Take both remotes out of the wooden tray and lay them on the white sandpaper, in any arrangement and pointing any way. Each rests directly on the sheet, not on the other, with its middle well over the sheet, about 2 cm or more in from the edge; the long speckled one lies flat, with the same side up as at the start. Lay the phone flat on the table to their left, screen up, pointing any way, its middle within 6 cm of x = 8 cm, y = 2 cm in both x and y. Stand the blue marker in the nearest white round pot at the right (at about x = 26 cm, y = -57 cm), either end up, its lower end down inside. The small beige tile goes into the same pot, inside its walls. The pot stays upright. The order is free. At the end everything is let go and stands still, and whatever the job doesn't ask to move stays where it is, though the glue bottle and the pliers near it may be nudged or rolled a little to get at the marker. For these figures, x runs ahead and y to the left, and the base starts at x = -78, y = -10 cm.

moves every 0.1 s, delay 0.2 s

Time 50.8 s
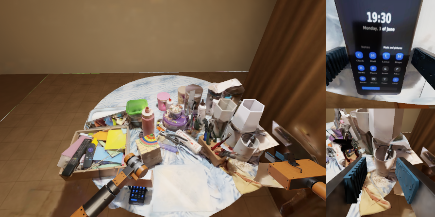C542 R613649340492547588599499510037e666613211 L466712328500600500600500492088e422651265 E500543

L500486500
L500492500
hold
hold
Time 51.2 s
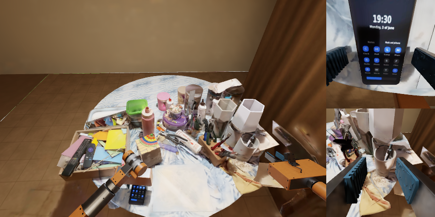C542 R613649340492547588599499510037e666613211 L465707328500600500600500492088e422651265 E500543

hold
L489494503499499500500e495499504
L459477511497497500500e478498513
L427455519496497499500e459495522
L409436521499498497500e447491527
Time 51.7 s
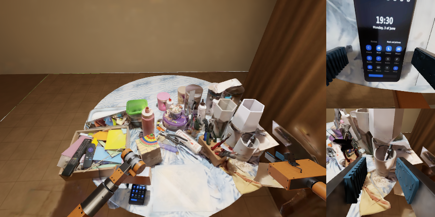C542 R613649340492547588599499510037e666613211 L462704329501600498600499493088e419650267 E500543

L408427517502500497500e445487526
L421434510503502499500e453486523
L450456505503502500500e470489515
L481482502e488495506
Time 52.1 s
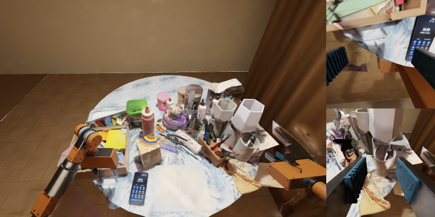C542 R613649340492547588599499510037e666613211 L426678335504600496600496494088e401647276 E500543

L497497500
hold
hold
hold
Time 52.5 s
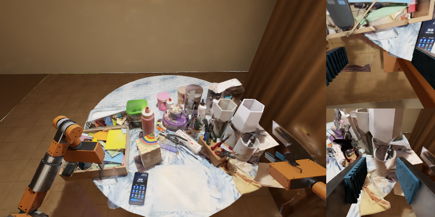C542 R613649340492547588599499510037e666613211 L417670336503600498600496493088e393644279 E500543

L494503506501501500500e495499500
L477511519504503499500e482497497
L455518533507505499500e467495495
L437520540509506501500e458491493
L427517541510506502500e457489493
L431511534509505503500e463489493
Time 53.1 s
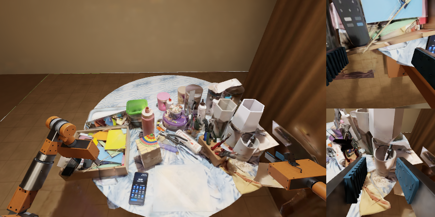C542 R613649340492547588599499510037e666613211 L405675347505600506599496486088e385643278 E500543

L453504521506503502500e476492495
L481501507e491497498
L496500501
hold
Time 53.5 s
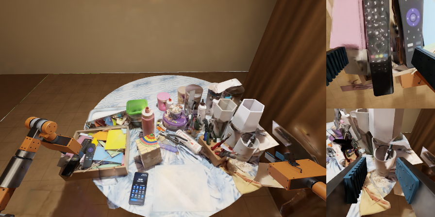C542 R613649340492547588599499510037e666613211 L381679359503599517598500479088e372639276 E500543

hold
hold
L502505500500497501484
L503510501500495501484
L504512500500495500476
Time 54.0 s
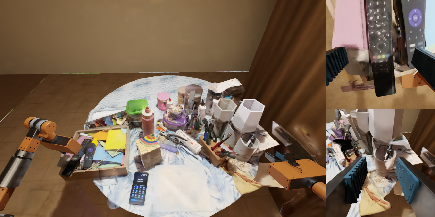C542 R613649340492547588599499510037e666613211 L381679359503598517598501480084e372639276 E500543

L503512500500494500482
L502513500500496500490
L501513499
L500512499
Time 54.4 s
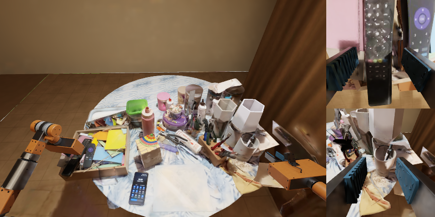C542 R613649340492547588599499510037e666613211 L382684359501598518599501487058e375641274 E500543

L500512499
L500509499
L500506499
L500503500500500500474
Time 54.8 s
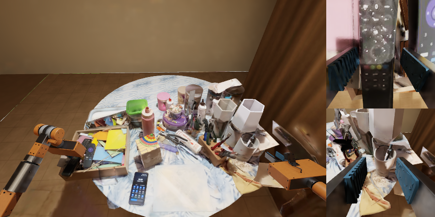C542 R613649340492547588599499510037e666613211 L382689359501598518599501488056e376642273 E500543

L500501500500500500474
L500500500500500500483
L500500500500500500485
L500500500500500500485
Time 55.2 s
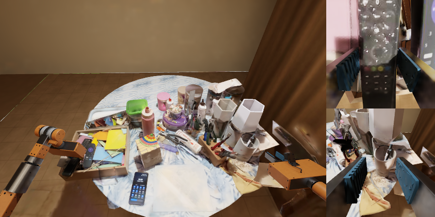C542 R613649340492547588599499510037e666613211 L382690359501598518599501488046e376642272 E500543

L500500500500500500485
L499495500
L497490500
L497487499
L498486499
L499487499
L499487498
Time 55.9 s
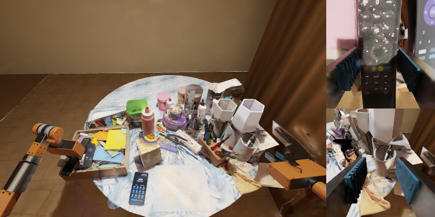C542 R613649340492547588599499510037e666613211 L382686359501598517599501488046e375642273 E500543

L499486498
L499486498
L500492499
hold
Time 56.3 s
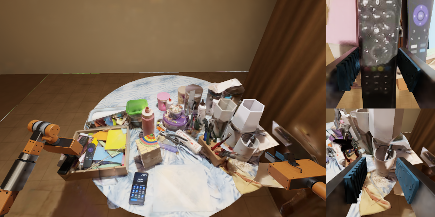C542 R613649340492547588599499510037e666613211 L382681358501598517599501488046e375641274 E500543

hold
hold
L512497503500502499490e506500504
L545488508500506496490e523501516
L586474513501511493490e545500530
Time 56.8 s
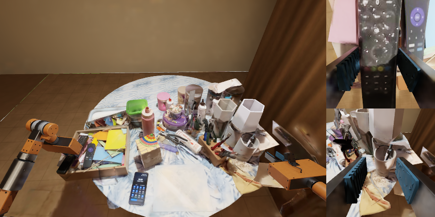C542 R613649340492547588599499510037e666613211 L382679357501598517599501488046e377641276 E500543

L616455515502516491490e565495541
L631436512504520491490e578486548
L633420505506522493490e584475548
L621413495508521495490e582467542
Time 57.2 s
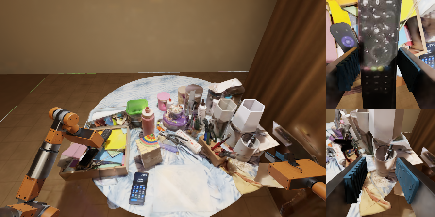C542 R613649340492547588599499510037e666613211 L420666361514598517595491469046e395639288 E500543

L600416488510519496490e573464532
L574431485509515498490e557468521
L543457489505509499490e535478512
L516483495502504499490e513491504
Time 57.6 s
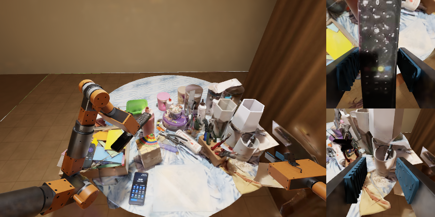C542 R613649340492547588599499510037e666613211 L466632358526594521581491442046e426628303 E500543

L503497499
hold
hold
hold
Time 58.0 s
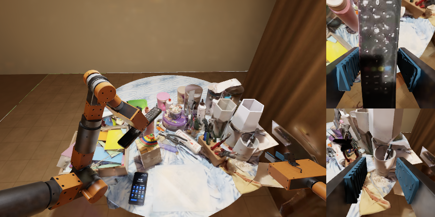C542 R613649340492547588599499510037e666613211 L474624356528593523578492438046e434623305 E500543

L504505500499499500490e502501498
L516519501497497501490e504506493
L530538500495494502490e507511486
L540557497494493503490e509516479
L548574490494493505490e512520474
L552585482495492506490e513520469
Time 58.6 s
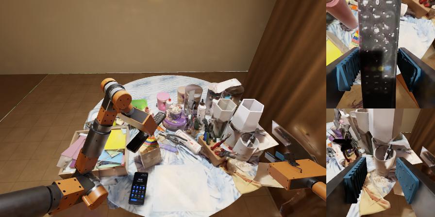C542 R613649340492547588599499510037e666613211 L483636357524595520582491444046e436626301 E500543

L552591473497493506490e514520466
L549592464498496506490e515519465
L545588458500498505490e514516466
L539577456501499504490e513513468
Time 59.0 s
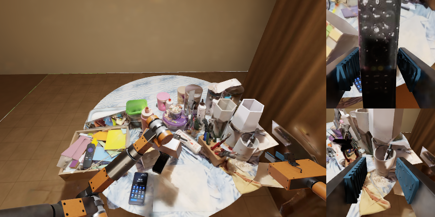C542 R613649340492547588599499510037e666613211 L504672349515597518588495454046e441634289 E500543

L531563458501501503490e512510473
L523546466e509506479
L513527478501501501490e505504488
L504510491e502501495
